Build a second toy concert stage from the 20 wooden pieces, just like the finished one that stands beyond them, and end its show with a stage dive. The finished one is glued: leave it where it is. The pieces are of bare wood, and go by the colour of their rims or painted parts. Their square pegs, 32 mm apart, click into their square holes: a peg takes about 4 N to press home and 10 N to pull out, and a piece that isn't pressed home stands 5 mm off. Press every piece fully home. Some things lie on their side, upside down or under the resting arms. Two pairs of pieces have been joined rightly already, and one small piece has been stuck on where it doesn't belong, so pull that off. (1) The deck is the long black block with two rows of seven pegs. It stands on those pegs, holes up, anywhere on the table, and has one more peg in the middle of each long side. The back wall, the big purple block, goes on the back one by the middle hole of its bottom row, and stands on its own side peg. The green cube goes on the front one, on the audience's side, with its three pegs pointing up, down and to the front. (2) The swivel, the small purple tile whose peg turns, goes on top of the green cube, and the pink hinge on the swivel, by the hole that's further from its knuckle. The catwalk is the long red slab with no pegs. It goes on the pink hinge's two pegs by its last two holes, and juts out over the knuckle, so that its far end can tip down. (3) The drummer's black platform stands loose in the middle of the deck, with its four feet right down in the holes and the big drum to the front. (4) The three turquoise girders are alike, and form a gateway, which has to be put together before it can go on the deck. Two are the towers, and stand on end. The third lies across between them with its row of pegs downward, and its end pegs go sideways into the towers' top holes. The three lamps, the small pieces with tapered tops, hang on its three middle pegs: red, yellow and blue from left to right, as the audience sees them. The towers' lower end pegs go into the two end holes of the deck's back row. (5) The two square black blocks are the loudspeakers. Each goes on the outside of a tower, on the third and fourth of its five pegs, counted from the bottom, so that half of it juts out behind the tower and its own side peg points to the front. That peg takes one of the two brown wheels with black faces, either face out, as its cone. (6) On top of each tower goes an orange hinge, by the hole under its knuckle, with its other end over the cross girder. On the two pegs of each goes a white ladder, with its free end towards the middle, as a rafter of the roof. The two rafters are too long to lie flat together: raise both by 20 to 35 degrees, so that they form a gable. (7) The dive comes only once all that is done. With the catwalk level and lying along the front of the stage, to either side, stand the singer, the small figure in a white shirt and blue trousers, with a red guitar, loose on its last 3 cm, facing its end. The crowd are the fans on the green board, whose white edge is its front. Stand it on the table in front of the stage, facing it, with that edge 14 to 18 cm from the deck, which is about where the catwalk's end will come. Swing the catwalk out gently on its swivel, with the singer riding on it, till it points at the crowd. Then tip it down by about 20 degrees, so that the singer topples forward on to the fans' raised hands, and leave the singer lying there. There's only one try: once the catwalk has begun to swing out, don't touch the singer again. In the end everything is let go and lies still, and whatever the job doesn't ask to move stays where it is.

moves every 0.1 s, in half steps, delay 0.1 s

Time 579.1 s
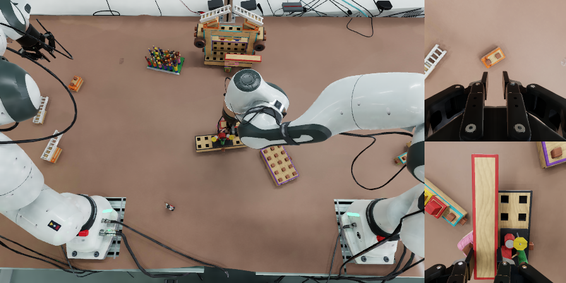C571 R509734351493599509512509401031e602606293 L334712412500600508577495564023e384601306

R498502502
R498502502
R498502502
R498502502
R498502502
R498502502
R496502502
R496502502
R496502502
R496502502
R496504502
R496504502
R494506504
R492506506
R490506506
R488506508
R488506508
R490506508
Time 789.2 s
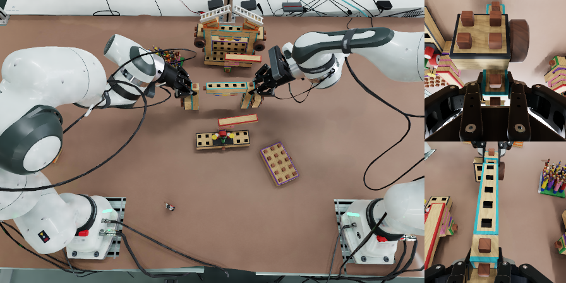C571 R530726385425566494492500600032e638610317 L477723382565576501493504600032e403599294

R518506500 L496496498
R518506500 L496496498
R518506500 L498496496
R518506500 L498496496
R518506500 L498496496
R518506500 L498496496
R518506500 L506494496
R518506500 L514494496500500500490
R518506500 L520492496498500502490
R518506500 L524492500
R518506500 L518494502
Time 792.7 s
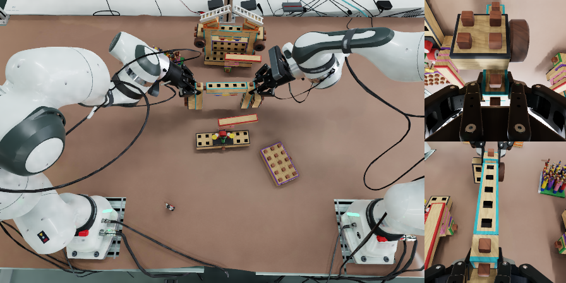C571 R530726385425565494492500600032e638610317 L481721382565576501493505600032e404600294

R518506500 L508502500
R518506500 L510502500
R518506500 L510500498
R518506500 L512500498
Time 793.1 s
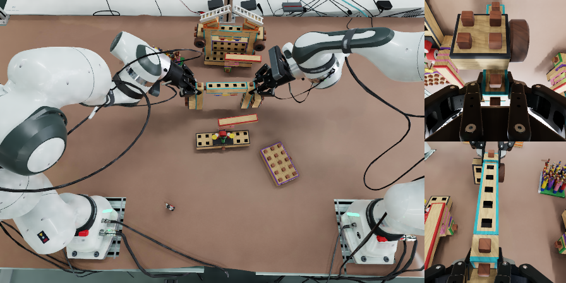C571 R530726385425565494492500600032e638610317 L481722383564577500493505600032e404600295

R518506500 L510500498
R518506500 L508500498
R518506500 L506498498
R518506500 L506498498
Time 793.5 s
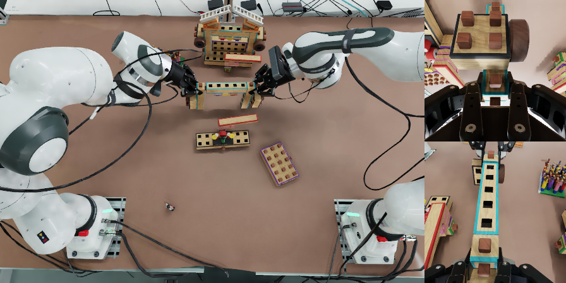C571 R530726385425565494492500600032e638610317 L482722383564577500493505600032e405600295

R518506500 L504498498
R518506500 L504498498
R518506500 L504498498
R518506500 L504498498
R518506500 L504498498
R518506500
R518506500
R516506500
R516506500
R516506500
R516506500
R516506500 L502498498500500502490
R514504498
R512504496 L502498496
R506502492 L506496494
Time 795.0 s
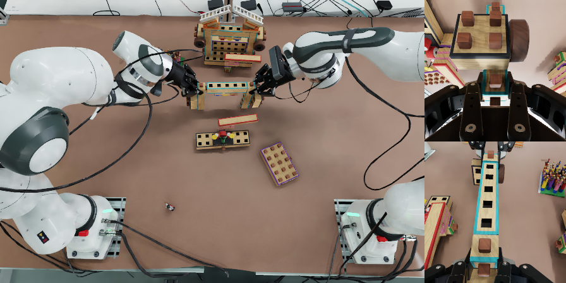C571 R530726385425565494492500600032e638610317 L483722382564577500493506600032e405600295

R502500488 L512494492
R494498482500498496490 L518492488
R488496476 L522490486500502500490
R482494472 L524490486
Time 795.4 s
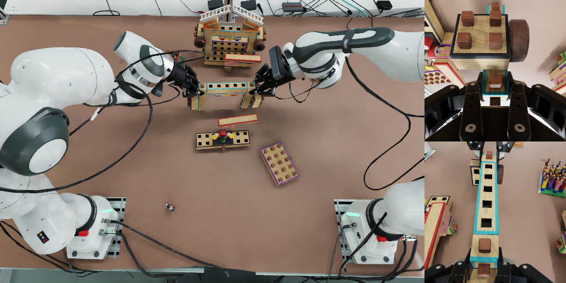C571 R530726385425565494492500600032e638610317 L484722382564577500493506600032e405600295

R476492468 L530488480
R476492468 L530488482500508498490
R476492468 L530486482500514498490
R476492468 L530488482500512490490
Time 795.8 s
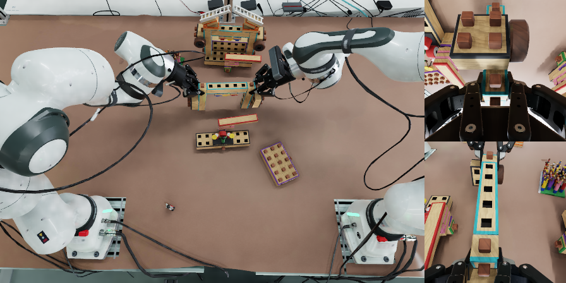C571 R530726385425566494492500600032e638610317 L484722382563578500494506600032e405600295

R476492468 L532488482500506482490
R476492468 L532488482500498484490
R476492470 L532488480502488488490
R476492470 L530486478502488500490
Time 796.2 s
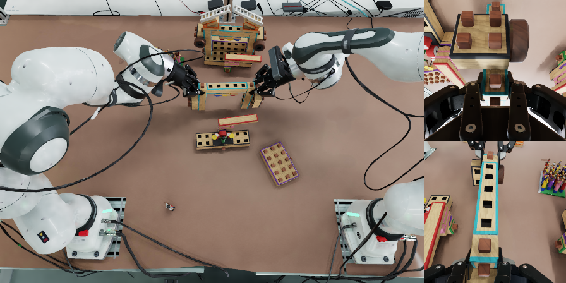C571 R530726385425566494492500600032e638610317 L484722382565576500493506600032e405600295

R476492468 L528484478502490510490
R476492468 L528482480500502514490
R476492470 L530480480498512514490
R476492468 L530482486498518500490
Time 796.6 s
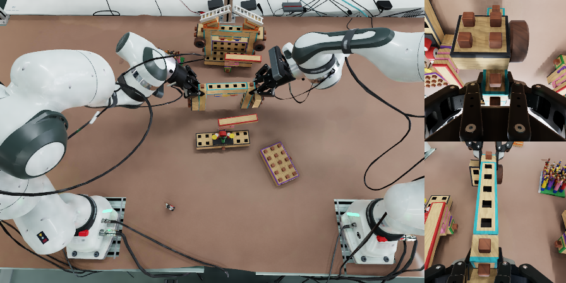C571 R530726385425566494492500600032e638610317 L484722381560580501490505599032e405600294

R476492470 L530486488498524490490
R476492470 L532490486498516480490
R476492470 L532492488502508476490
R476492470 L532492484502502482490
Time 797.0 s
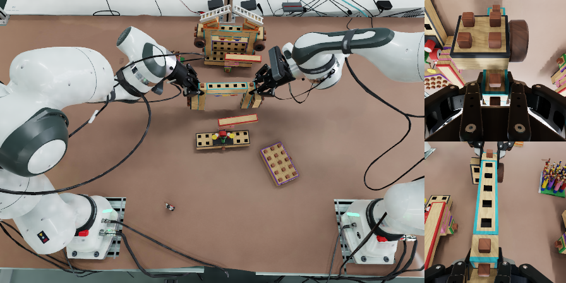C571 R530726385425566494492500600032e638610317 L484721382561580498495507600032e405600295

R476492470 L530490482502498492490
R488496478 L522490488
R498500488 L514492494502498496490
R504502492 L508494498
R510504498 L504496502502496496490
R510504498 L504496502
R510504498 L504496502
R510504498 L504496502
R510504498 L504496502
R510504496 L504496502
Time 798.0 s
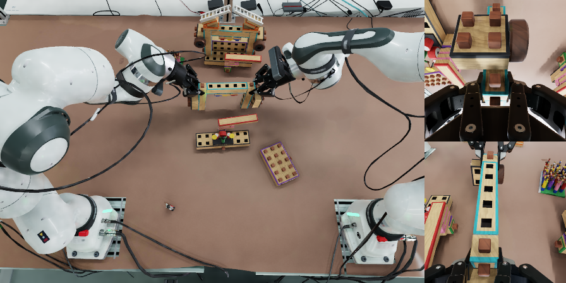C571 R531726385425566494492500600032e638610317 L484722382563578498494507600032e405601295

R510504496 L502498500
R508502496 L502498500
R506502496
R504502494
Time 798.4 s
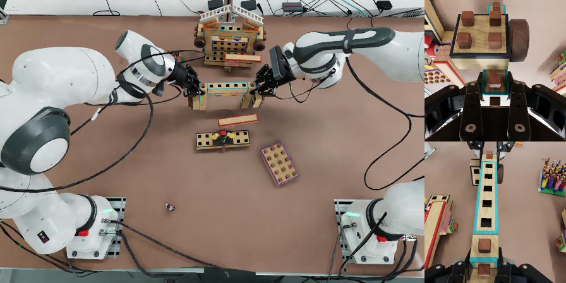C571 R531726385425566494492500600032e639610317 L485722382564577499493507600032e406601295

R504502494
R504502494 L498496502
R504502494 L498496502
R504502494 L498496502
R504502494 L498496502
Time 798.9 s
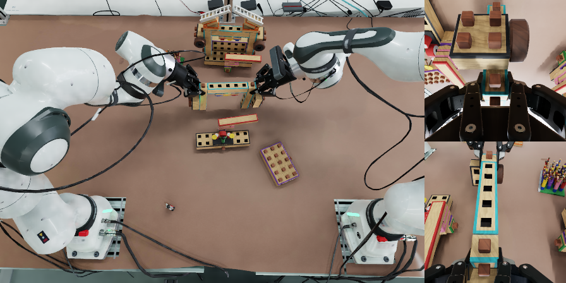C571 R531726385425566494492500600032e639610317 L485722382564577499493506600032e406600295

R504502494 L496498502
R504502494 L496498500
R504502494 L496498500
R510504500502500496490 L496500502
R516506504 L494502502
R518508506 L492502504
R520508508 L490502506
R520508508 L488502506
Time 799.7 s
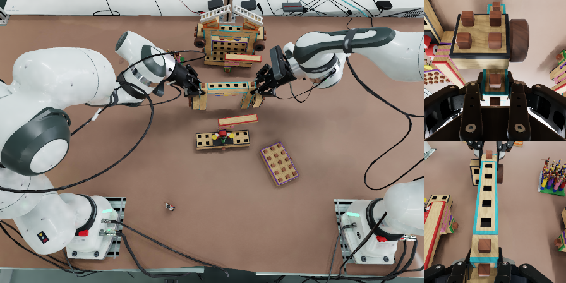C571 R531726385425566494492500600032e639610317 L485721382564577500493506600032e406600295

R520508508 L488502506
R520508508 L488504506
R520508508 L488504506
R520508508 L488504504
R520508508 L488504504
R520508508 L488504504
R520508508 L488504504
R520508508 L488504504
R520508508 L490504504
R520508508 L490504502
R522508508 L490504502
R522508508 L492504502
R522508508 L492504500
R522508508 L492504500
R522508508 L492504500
R524508508 L492504500
R524508508 L494504500
R524508508 L494504500
R524508508 L494504500
R524508508 L494504500
R524508508 L494504500
R512492504500500498490 L496488500
R500474500500500500490 L500474498
R500456500 L500454498
R502436500 L500438498
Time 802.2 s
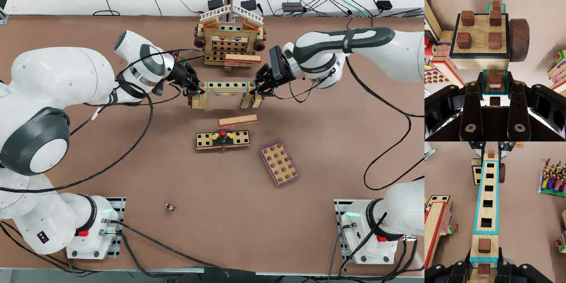C571 R531725386425565494492500600032e638610317 L484720383564577501493505600032e405600294

R504422498 L502426494
R508410492 L506418490
R512402486 L510416486
R516400482 L512416484
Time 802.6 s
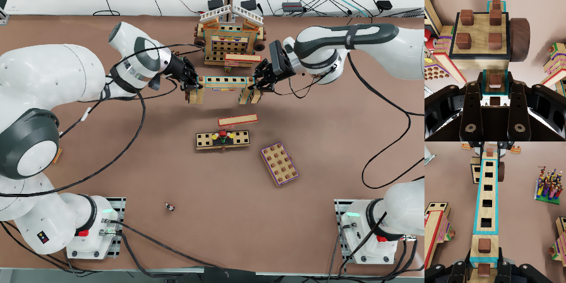C571 R529720388423564494492499600032e638609316 L483713385564577501493504600032e402598292

R518400480498500494490 L514418482
R518402478498500494490 L514420482
R518404478498500494490 L514422482
R518404480498500494490 L514422482
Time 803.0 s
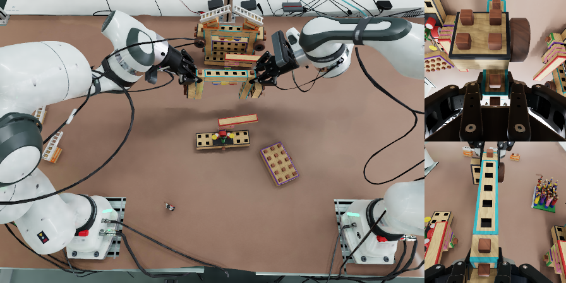C571 R529709388423563494491499600032e638604310 L483702385565576501493504600032e397596288

R518406476498500494490 L514422480
R518408474498502494490 L514422478
R518426454500502492490 L514442458500500502490
R519444434502502492490 L514458438
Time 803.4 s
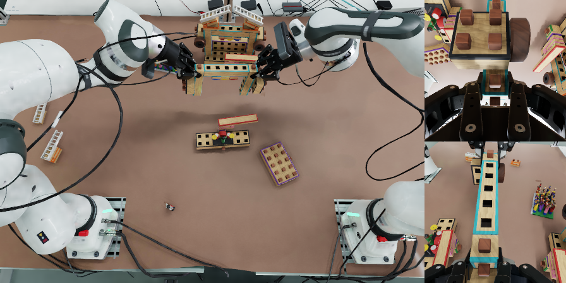C571 R528698387423564493491499600032e637600302 L482692384565576501493504600032e392593284

R517460414504502494490 L513476418502500502490
R515472402504504494490 L511486404504500504490
R515476396506502494490 L511490400506500504490
R513476398508502494490 L509490400506500504490
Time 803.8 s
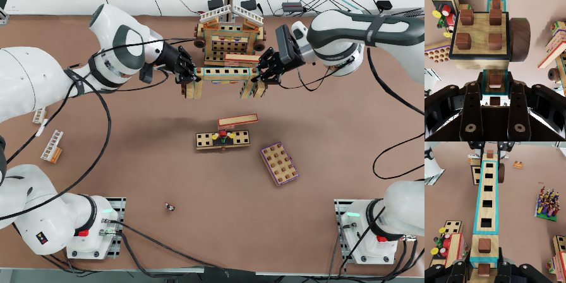C571 R528697379423564494491498600032e634596294 L482690376566575502493503600032e387592279

R513474400508502494490 L509488402506500504490
R513474402510502494490 L509488404506500504490
R511474404510502494490 L509488406508500504490
R511474406510502496490 L507488408508500504490
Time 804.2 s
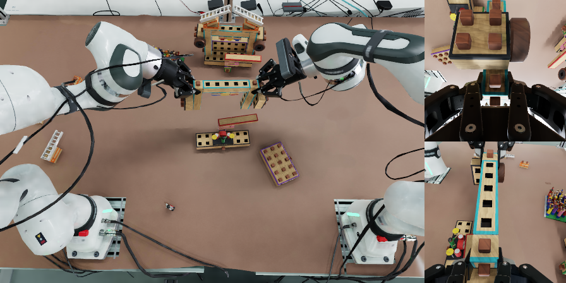C571 R528697366424565495491496600032e629592280 L482691363565576504493501600032e380590272

R509476406510502496490 L507488408508500502490
R509474406512502498490 L505486410508500502490
R509474408512502498490 L507484410510500502490
R509472410512502498490 L507482412510498500490
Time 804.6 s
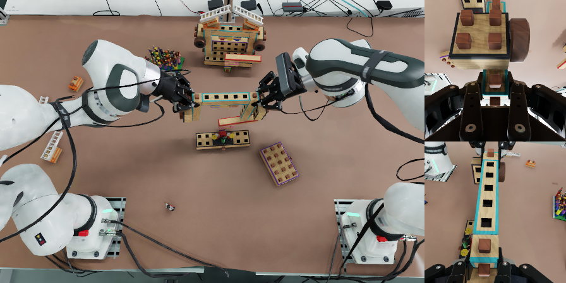C571 R527697354425566497490494599032e624591266 L481692351565576505494498600032e373590265

R509470412512504500490 L509482412510498500490
R509468412512504500490 L507482412510498500490
R511482424510504502490 L509494424508498498490
R511494436510504502490 L509508436508498498490e466506486
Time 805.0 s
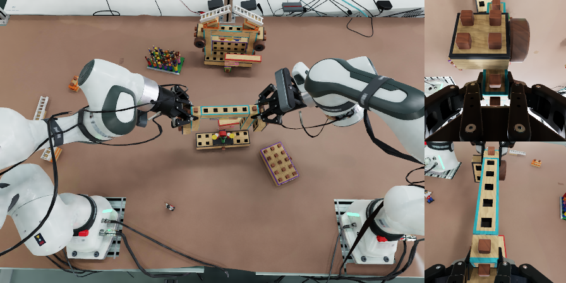C571 R527698344426567499490491599032e622592254 L480692341564577508494495600032e368591260

R512512458508502504490 L510524458506498498490
R512526476506502504490 L510538478
R510536492506504504490 L510546492
R510542500504504504490 L508552504
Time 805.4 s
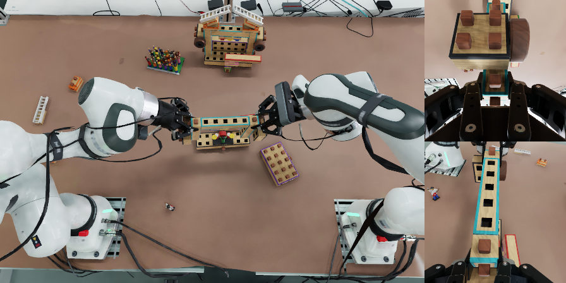C571 R527702337426568500489489599032e622593249 L481697333565575508494494600032e366591261

R510544506504504504490 L510552508
R510544510502504504490 L510548512
R510534514502504504490 L510538514
R512526516502504504490 L510530516
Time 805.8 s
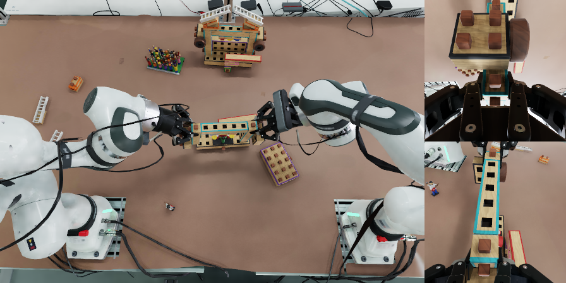C571 R527709336426567500489489599032e621593253 L480705332565575508494495600032e369591265

R510512518504506504490 L510516518504496502490
R510504518504506504490 L510506520506496502490
R510496518504506502490 L510500518506498502490
R510494516504506502490 L508498518506498502490
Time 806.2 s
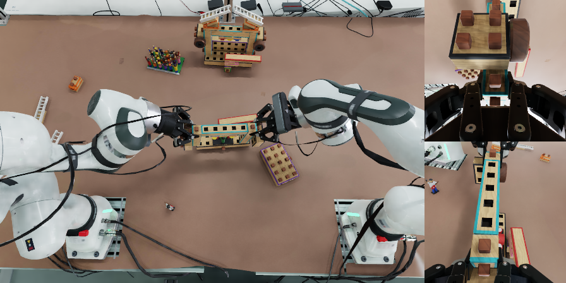C571 R527712336426567499489489599032e622592258 L481707332565575508494495600032e371590267

R510492516504506502490 L508498516506496502490
R510494516504506502490 L510498516506496502490
R510494514504504502490 L510498514
R508494510 L508500508
